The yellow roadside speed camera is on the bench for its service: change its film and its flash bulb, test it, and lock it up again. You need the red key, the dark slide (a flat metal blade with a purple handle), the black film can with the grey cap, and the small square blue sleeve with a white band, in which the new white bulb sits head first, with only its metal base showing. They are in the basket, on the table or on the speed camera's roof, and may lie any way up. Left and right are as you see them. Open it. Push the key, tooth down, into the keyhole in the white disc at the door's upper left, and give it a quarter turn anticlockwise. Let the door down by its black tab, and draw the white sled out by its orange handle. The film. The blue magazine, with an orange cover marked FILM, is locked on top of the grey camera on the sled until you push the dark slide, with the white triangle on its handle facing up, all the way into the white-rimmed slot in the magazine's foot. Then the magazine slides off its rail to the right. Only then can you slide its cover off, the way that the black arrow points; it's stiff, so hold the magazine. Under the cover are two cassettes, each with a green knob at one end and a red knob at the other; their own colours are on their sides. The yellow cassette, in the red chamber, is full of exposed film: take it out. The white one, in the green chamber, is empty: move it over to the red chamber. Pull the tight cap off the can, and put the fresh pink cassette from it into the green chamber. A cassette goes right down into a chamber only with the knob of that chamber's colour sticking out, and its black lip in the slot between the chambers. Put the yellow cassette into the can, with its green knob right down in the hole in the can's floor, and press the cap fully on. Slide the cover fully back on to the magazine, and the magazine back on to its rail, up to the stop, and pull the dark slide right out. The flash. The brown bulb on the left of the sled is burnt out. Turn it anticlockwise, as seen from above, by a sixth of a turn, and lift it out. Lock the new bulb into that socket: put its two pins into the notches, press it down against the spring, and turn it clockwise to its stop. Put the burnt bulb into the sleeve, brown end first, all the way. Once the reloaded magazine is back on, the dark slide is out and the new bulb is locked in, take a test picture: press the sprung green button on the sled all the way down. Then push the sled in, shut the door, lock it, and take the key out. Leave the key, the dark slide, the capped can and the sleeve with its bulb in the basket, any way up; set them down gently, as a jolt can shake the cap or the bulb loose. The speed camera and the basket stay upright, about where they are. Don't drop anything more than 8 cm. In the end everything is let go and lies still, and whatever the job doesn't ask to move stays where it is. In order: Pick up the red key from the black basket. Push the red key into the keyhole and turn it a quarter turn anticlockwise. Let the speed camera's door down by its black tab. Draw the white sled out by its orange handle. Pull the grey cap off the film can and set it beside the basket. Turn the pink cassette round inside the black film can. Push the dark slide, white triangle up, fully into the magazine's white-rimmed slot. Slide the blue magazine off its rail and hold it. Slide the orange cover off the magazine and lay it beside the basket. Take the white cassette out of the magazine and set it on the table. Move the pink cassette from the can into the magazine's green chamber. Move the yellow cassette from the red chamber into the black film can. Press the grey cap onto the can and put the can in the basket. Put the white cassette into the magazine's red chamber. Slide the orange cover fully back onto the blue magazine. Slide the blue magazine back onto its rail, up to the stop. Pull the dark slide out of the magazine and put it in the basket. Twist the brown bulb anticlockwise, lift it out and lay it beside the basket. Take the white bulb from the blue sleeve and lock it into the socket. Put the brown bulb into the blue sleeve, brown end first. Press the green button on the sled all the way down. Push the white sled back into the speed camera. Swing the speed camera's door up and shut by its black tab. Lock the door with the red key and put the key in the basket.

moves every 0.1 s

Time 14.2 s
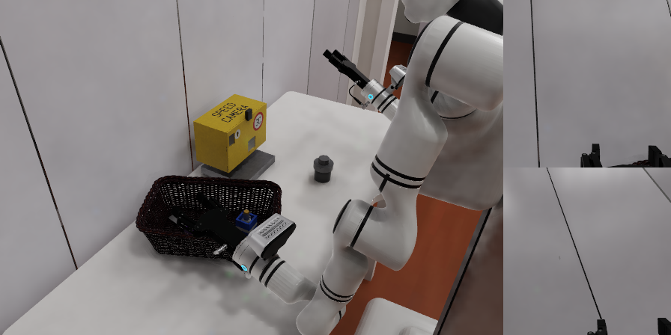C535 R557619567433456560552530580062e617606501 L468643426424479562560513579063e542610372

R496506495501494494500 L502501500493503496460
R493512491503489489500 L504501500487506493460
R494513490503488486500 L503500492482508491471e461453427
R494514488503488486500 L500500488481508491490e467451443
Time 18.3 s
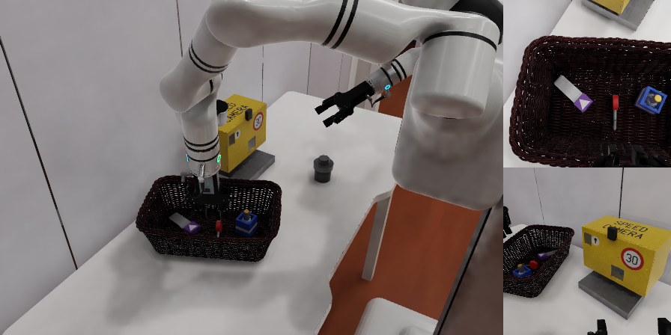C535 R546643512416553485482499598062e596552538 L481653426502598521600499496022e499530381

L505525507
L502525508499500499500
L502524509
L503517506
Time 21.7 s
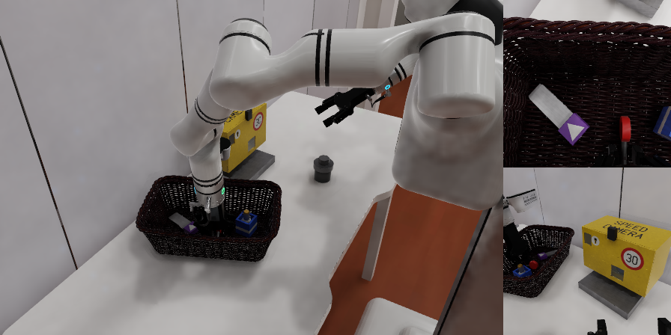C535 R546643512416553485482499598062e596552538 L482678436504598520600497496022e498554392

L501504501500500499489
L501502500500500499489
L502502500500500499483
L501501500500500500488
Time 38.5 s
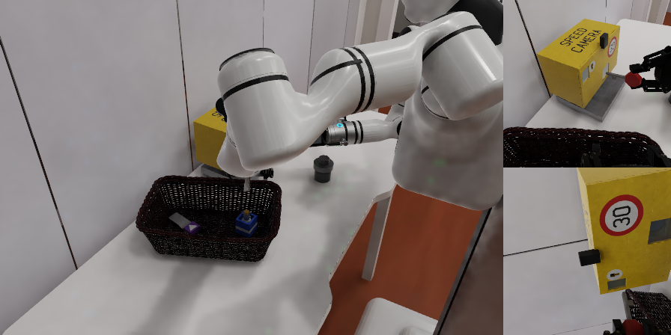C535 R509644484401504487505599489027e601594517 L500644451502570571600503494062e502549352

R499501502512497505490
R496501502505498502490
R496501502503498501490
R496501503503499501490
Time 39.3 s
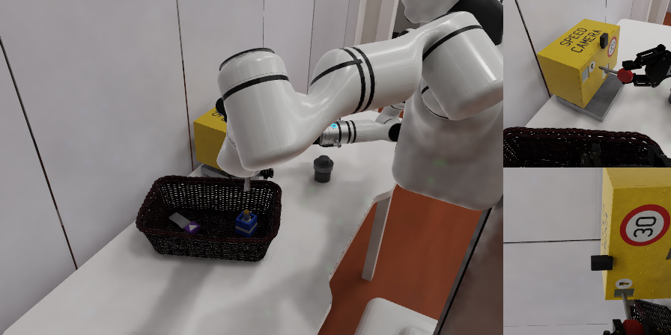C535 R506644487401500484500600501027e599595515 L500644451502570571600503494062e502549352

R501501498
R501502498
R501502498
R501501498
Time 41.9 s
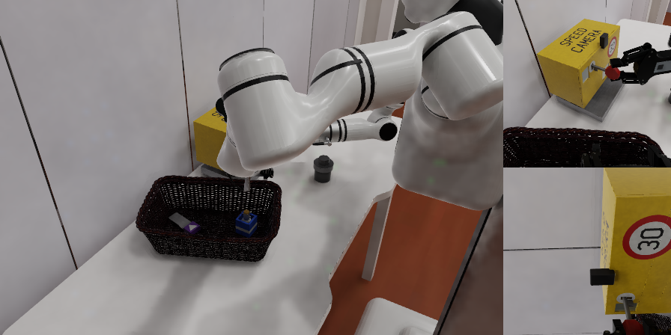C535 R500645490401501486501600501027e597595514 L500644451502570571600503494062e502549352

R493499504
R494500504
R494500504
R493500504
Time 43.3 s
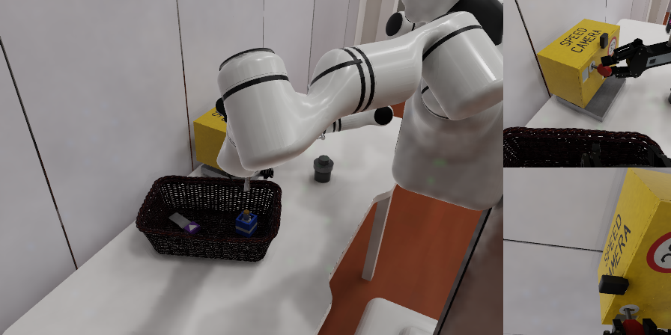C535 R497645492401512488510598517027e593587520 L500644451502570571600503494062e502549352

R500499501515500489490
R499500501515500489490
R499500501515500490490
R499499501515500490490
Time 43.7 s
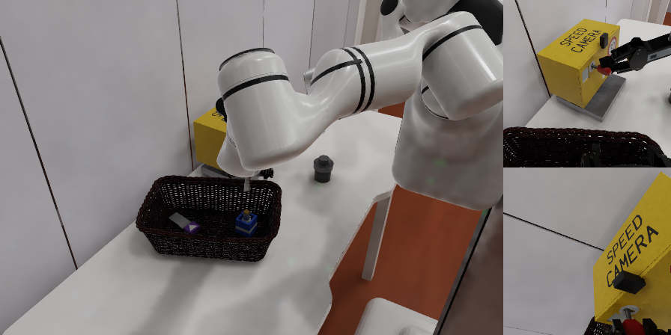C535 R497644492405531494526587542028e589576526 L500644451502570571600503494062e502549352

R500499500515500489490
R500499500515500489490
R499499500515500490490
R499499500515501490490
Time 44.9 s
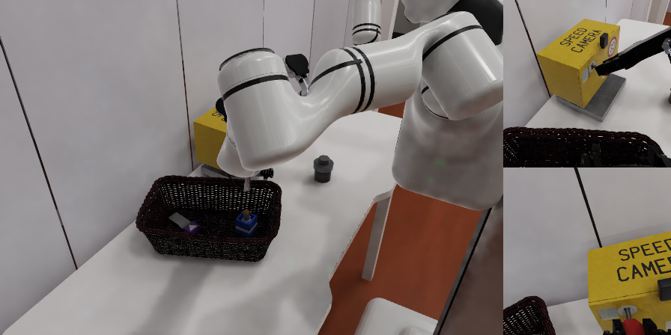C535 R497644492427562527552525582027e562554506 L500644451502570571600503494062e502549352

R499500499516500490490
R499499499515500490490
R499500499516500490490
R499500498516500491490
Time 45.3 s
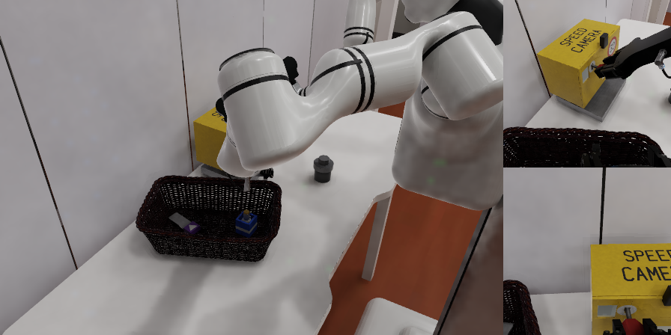C535 R497644491438565544553494584028e557552492 L500644451502570571600503494062e502549352

R499500498509500495490
hold
hold
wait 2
R499500499500500500515
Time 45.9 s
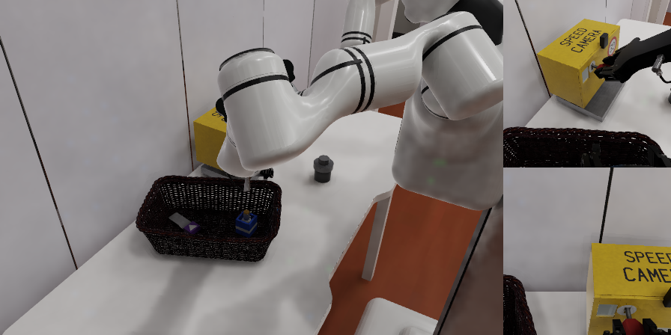C535 R497644491440564547554488584028e556552487 L500644451502570571600503494062e502549352

R499500499500500500515
R499500500500500500513
hold
hold
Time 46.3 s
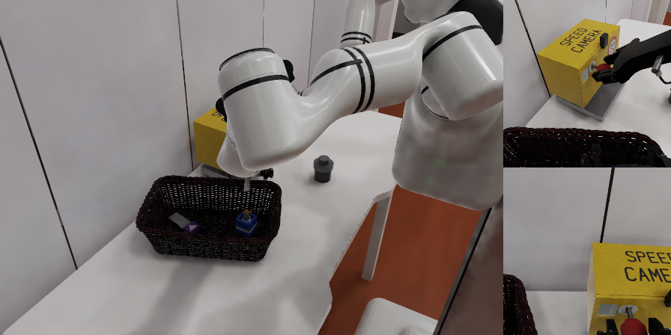C535 R496644491440564547553488584041e556552487 L500644451502570571600503494062e502548353

hold
hold
R508493494 L515505500495503502483
R516487488 L529510500489506504483
R512491492 L520499507494507504489
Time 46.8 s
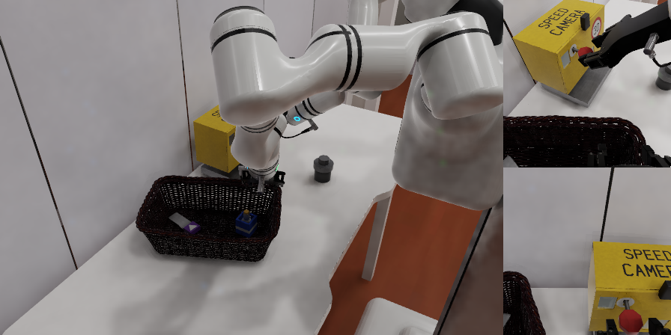C535 R500641488440564547553489584042e556550486 L508647449504577564599504489047e499542363

R515488495499500499500 L511498511497508502500
R524483493498501498500 L520511501492510497500
R516487495 L518508501494508497500
R505487511497501499494 L518504507496504500500
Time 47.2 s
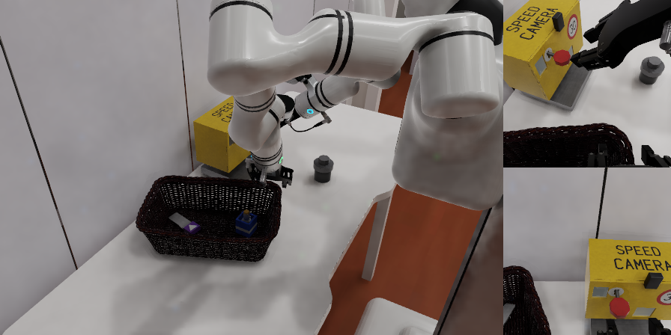C535 R506636486441567545553490584041e556546488 L513650450510582557598502480046e498538374

R503485521494501498494 L522506506495502500500
R502484526495502498500 L526503512496504500500
R502487520496502498500 L519503509496503501500
R501493512497501499500 L512501506
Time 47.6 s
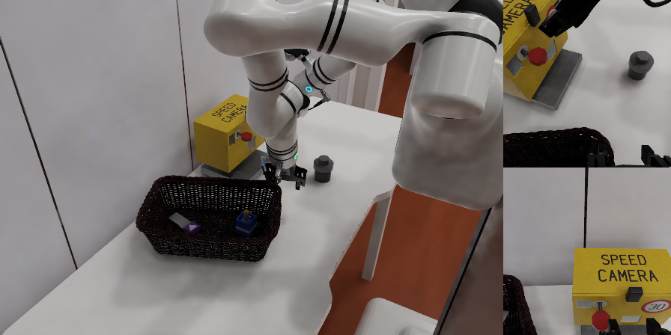C535 R507631494443571542554494584036e559539499 L521652453512585551597501476046e499534387

R499498510497500499500 L505500503
R498501510497500499500
R497501511
R498502509498500500500
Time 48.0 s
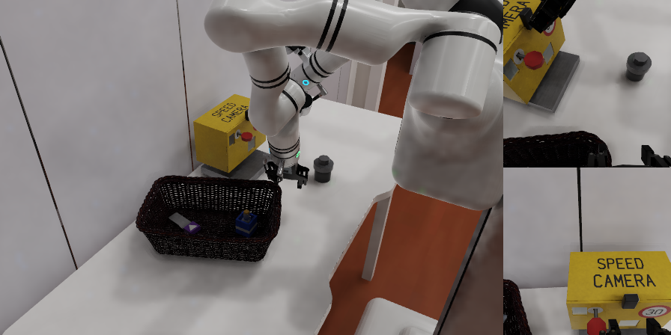C535 R506631497444573539554496584036e561537504 L522652454512585551597501476046e499534389

R498501509
R499501509498500499500
R499502508
R499501508498501500500
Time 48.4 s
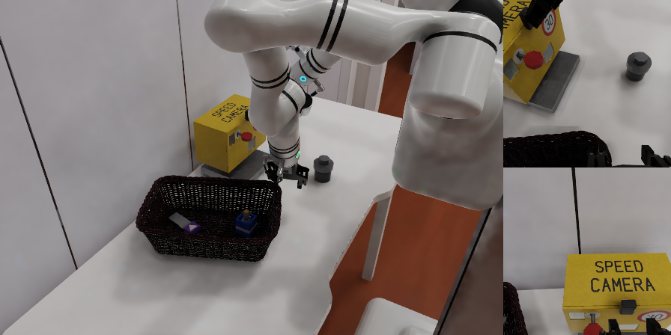C535 R505631499444574537553498585036e563536508 L522652453512585551597501476046e499534389

R500501506
R501501503
R502502501
R502501501
R502501501
R501501501
R501501501
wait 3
R498502502
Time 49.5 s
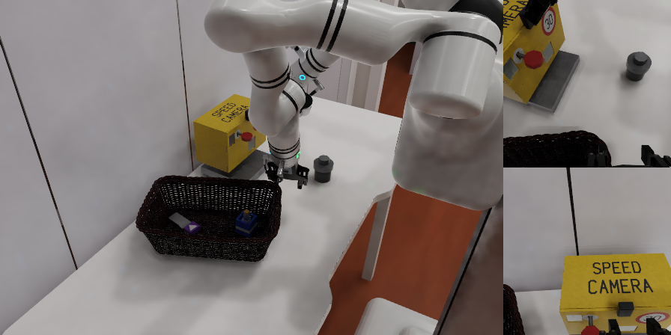C535 R505631500444574536554499584036e564536509 L522652453512585551597501476046e499534389

R496503503
R496502503
R496503502
R495503503
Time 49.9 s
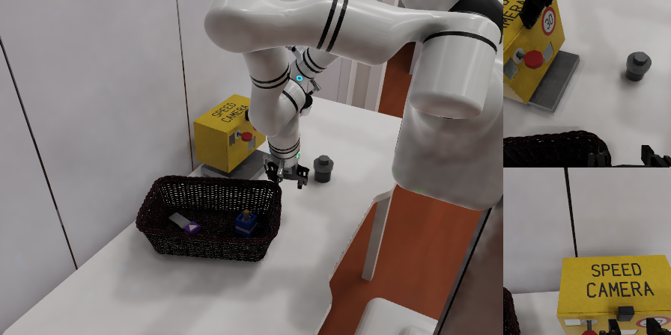C535 R503632502444574537554499584036e564537510 L522652453512585551597501476046e499534389

R495503502
R495503502
R495504502
R496503502
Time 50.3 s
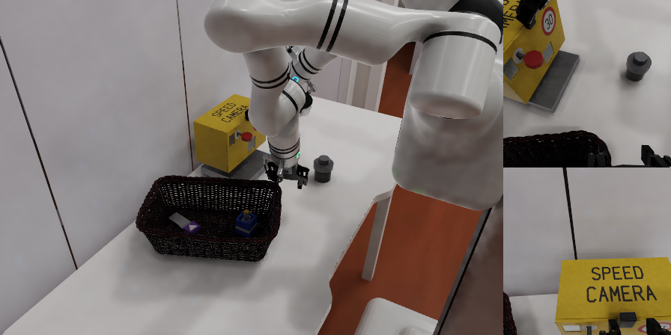C535 R501633503444574537554499584036e564538510 L522652453512585551597501476046e499534389

R496503502500500499500
R495503502
R496503502
R497504501
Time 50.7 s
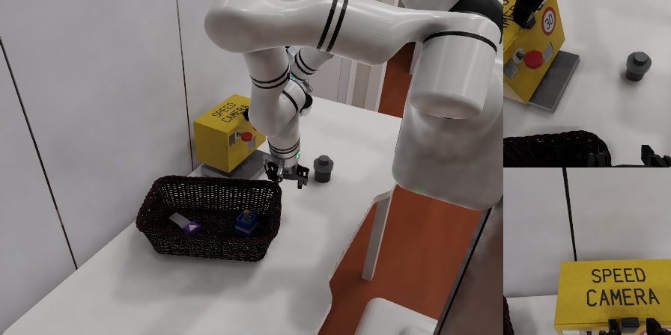C535 R500635504445575537554498584036e564538510 L522652453512585551597501476046e499534389

R496504502
R496504501
R496504501
R497504501
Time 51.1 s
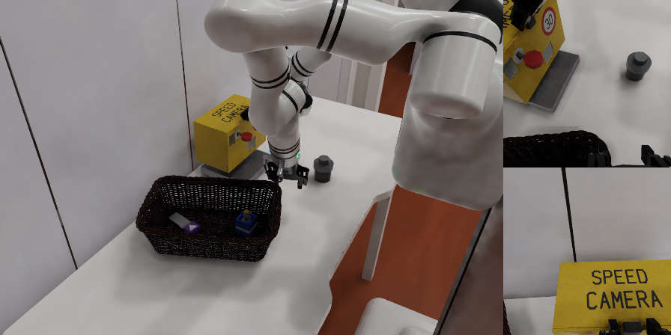C535 R498636505445575537554498584036e564540510 L522652453512585551597501476046e499534389

R498502501500500500464
R499501500500500500464
R499500499500500500478
R500500501501500500481
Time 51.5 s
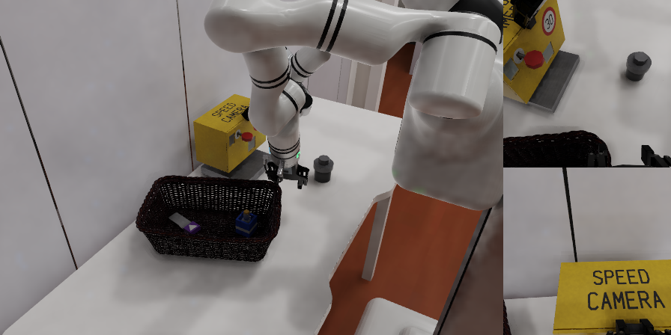C535 R498636505445575536554499584020e564540510 L522652453512585551597501476046e499534389

R500500501501500500481
R500500500500500500481
hold
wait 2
R510501494
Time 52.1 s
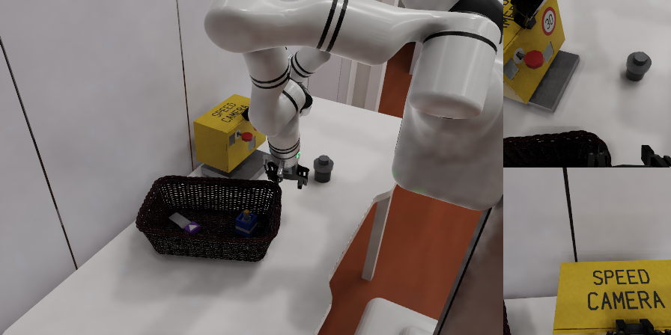C535 R498637504445575536554499584020e564540510 L522652453512585551597501476046e499534389

R521502487
R525505484
R525507485
R524510485500500499490
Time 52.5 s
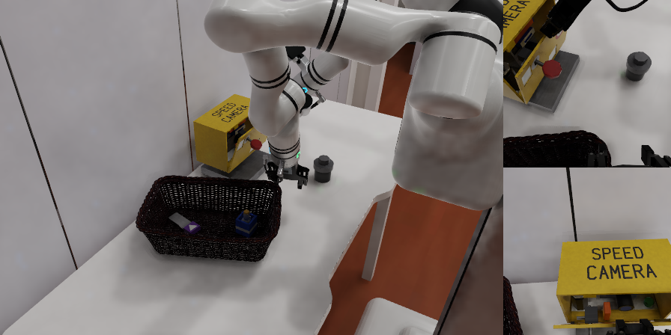C535 R507639499445575536554499584020e563543508 L522652453512585551597501476046e499534389

R524513485
R523517485499500498490
R524520485
R523524486
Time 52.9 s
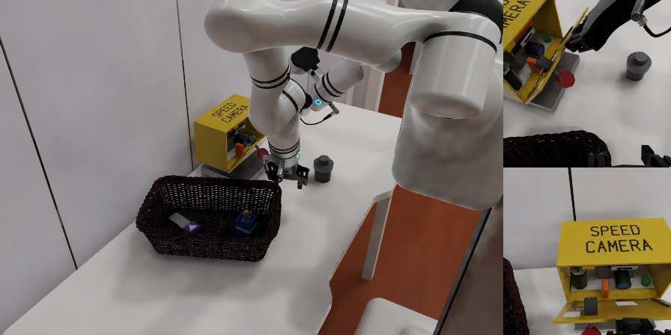C535 R515644494445575537554499584020e561549505 L522652453512585551597501476046e499534389

R523527486499499497490
R520528488497500495490
R517528489496500494490
R514527492493500489490
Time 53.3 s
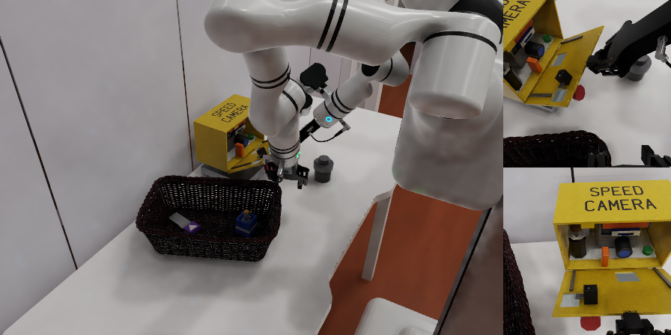C535 R522655489450580533553498585020e561555504 L522652453512585551597501476046e499534389

R512526493490500484490
R508524496489502484490
R505521497490502487490
R503514499493502492490
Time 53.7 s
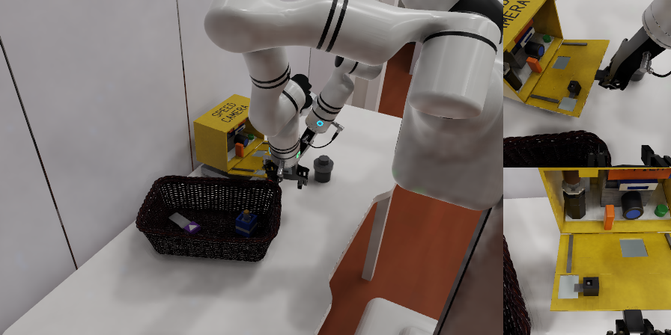C535 R526664487469593521553498585020e563554508 L522652453512585551597501476046e499534389

R501511500495502493490
R500511501495501493490
R500509501496501494490
R499505501498501497490
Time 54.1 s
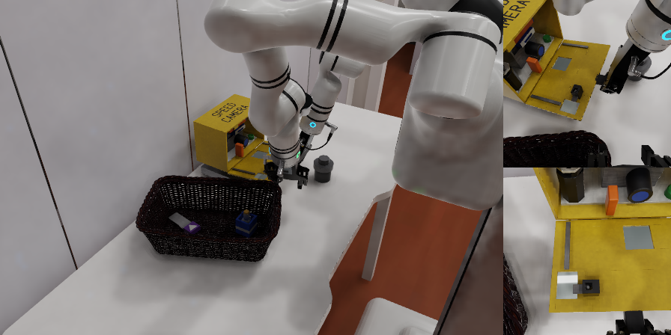C535 R526669487478596515553499585020e564554510 L522652453512585551597501476046e499534389

R499504502498501497490
R499505502498501496490
R498506502498501496490
R498507502498501497490
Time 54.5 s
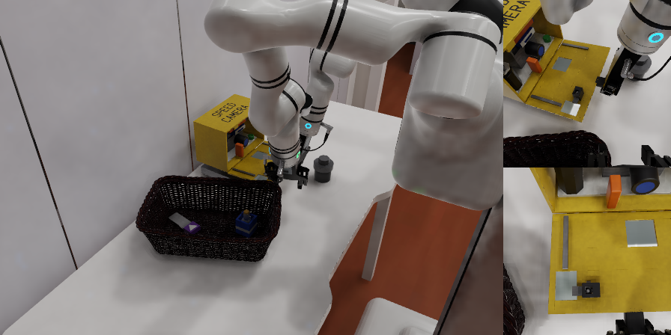C535 R527671486484598512553498585020e564555510 L522652453512585551597501476046e499534389

R498506502497501497490
R498503502
R498501502
R498500502
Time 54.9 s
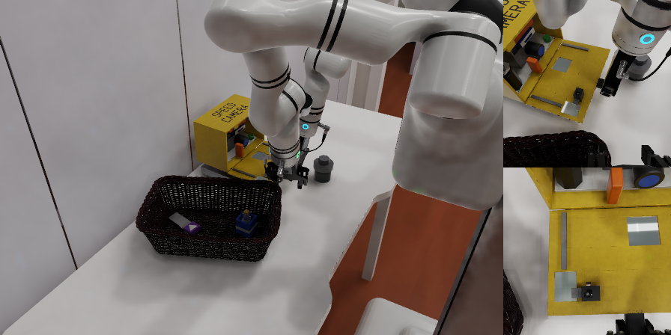C535 R527672486486599510554499584020e565557510 L522652453512585551597501476046e499534389

R498499502
R498499502
R498499502
R498499502
R498499502
R498499502501500500517
R498499502501500500517
R499500501500500500514
R502500496
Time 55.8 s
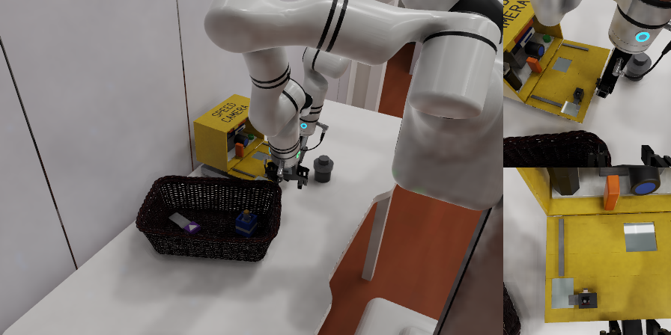C535 R526672488486598511554498584035e565557510 L522652453512585551597501476046e499534389

R502500497
R501501498
R501501498
R504489496
R507477494
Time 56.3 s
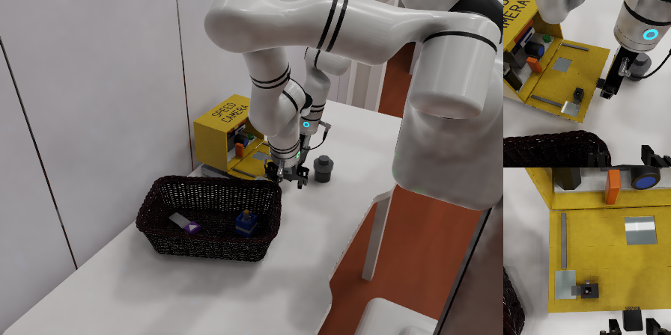C535 R528669486486599510554499584035e565555511 L522652453512585551597501476046e499534389

R501466498503499503500
R495461502504499506500
R481469508506499509500
R471480516507500511500
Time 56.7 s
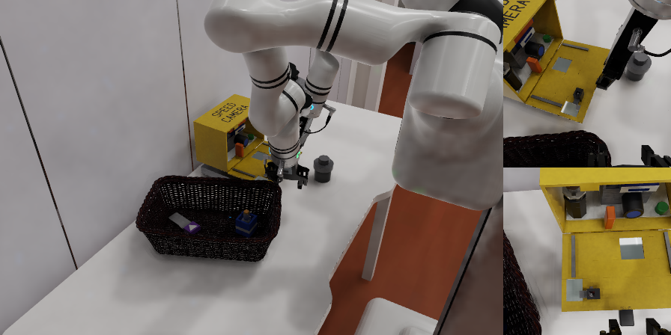C535 R523657487477596515554499584035e564547512 L522652453512585551597501476046e499534389

R469485515507499511500
R469490517507499510488
R469494516507500509487
R473497514506500508492
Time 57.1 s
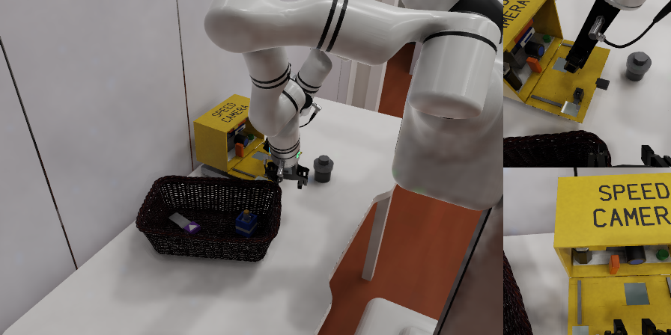C535 R511653493464590524554499584024e563546510 L522652453512585551597501476046e499534389

R481498509505499506500
R485502508503500505500
R486504507503500504500
R488505507502500503500
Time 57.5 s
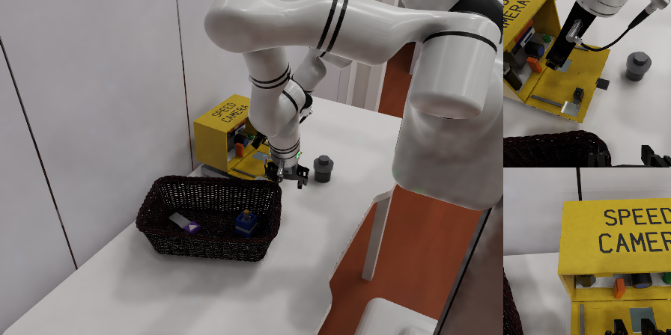C535 R504653496458586528553499584024e563549508 L522652453512585551597501476046e499534389

R491505505502500503500
R493504505
R495503504501500501500
R494502504501500502500
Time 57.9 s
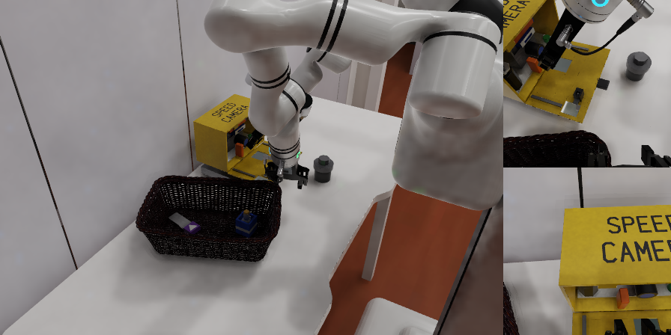C535 R501654498455584529554499584024e562551507 L522652453512585551597501476046e499534389

R495503504
R495503503501500501500
R496502504
R498502502
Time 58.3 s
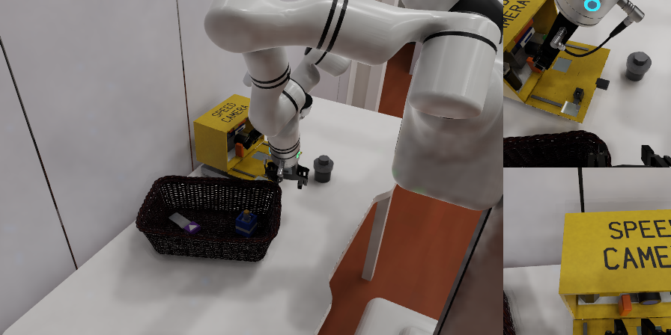C535 R499655499454583530554500584024e562552507 L522652453512585551597501476046e499534389

hold
hold
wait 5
R498501501
R496503503501500501500
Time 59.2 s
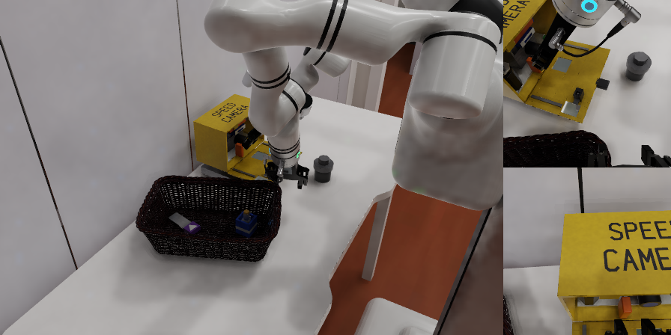C535 R498656500453583530554499584024e562553507 L522652453512585551597501476046e499534389

R497504503
R497504502
R496503502
R496503502
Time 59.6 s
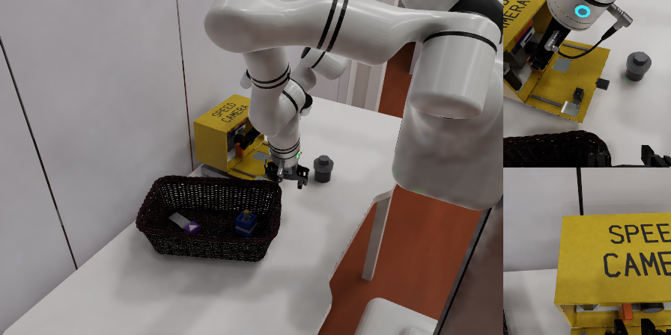C535 R496657501453583531554499584024e562554506 L522652453512585551597501476046e499534389

R497504502
R496504503
R497504502
R497504502
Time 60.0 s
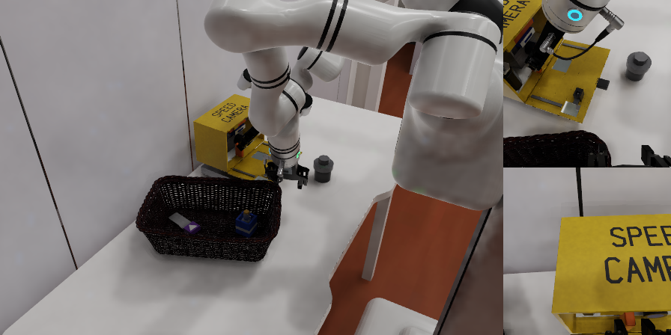C535 R495658502453583531554499584024e562555506 L522652453512585551597501476046e499534389

R497505502
R497504502
R497504501
R497505502
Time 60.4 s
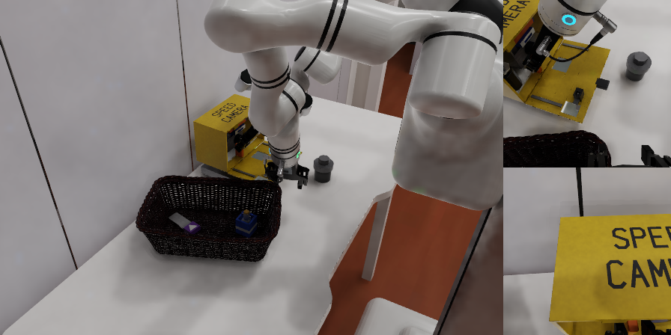C535 R493660503453583531554499584024e562557505 L522652453512585551597501476046e499534389

R497505502
R498504502
R498504501
R499503501500500499476
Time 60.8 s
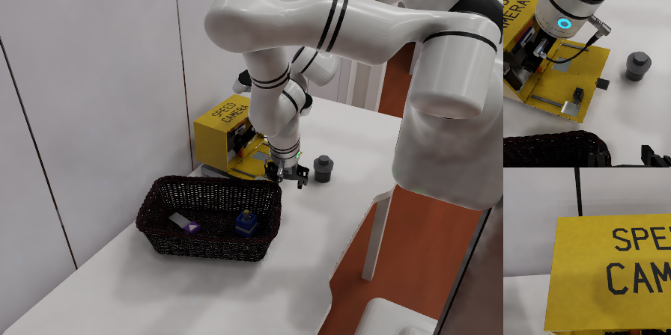C535 R492662503453583531553499585018e562558504 L522652453512585551597501476046e499534389

R500502499500500499476
R500500500500500500488
R500500500500500500489
R501499500500500500489
R501498500
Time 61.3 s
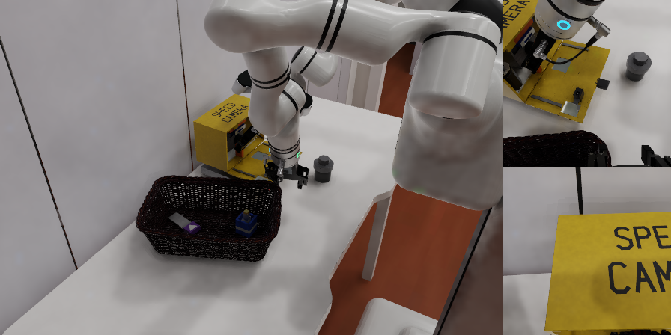C535 R492662503453583531553499585012e562558504 L522652453512585551597501476046e499534389

R500498500
R498499501
R497499501
R498498501
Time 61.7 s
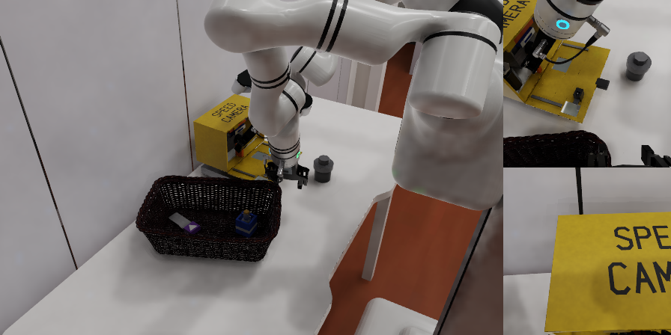C535 R492662503454583531554499584012e562558504 L522652453512585551597501476046e499534389

R500497500
R499497500
R504497497
R509497494
